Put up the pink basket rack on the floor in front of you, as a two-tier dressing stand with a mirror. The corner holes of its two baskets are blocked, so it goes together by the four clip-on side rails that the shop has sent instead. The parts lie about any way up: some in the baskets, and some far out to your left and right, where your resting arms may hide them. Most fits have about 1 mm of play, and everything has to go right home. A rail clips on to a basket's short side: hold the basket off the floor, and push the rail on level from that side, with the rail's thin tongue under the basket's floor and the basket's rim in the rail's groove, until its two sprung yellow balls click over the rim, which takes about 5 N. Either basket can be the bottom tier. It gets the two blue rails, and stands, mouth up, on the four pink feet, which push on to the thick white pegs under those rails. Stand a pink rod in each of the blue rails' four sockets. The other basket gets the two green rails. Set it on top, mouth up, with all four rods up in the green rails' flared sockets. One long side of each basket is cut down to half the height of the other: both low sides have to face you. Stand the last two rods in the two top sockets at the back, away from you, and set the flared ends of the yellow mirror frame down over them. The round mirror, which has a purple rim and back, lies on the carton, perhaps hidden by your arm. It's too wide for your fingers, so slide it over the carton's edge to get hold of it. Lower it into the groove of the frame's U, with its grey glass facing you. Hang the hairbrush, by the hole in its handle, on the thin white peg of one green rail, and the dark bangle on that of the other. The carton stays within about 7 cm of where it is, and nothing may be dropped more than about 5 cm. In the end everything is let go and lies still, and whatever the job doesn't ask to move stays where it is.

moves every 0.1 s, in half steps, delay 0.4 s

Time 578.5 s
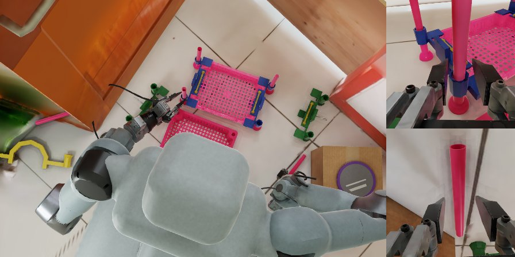C581 R591944276520595525424499565037e626802237 L493924348573534559562503422028e409836244

R501504502498500501463
R500502500498502501463 Le492498507
R500500500500502500475 Le492498507
R501500502500500500486
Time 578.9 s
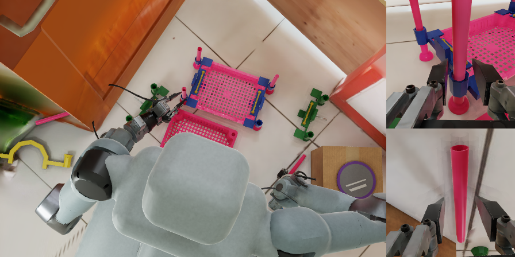C581 R591946277520595525424500565037e625804236 L493924348573534559562503422028e409836244

R502500499500500500486
R502500499500500500486
hold
hold
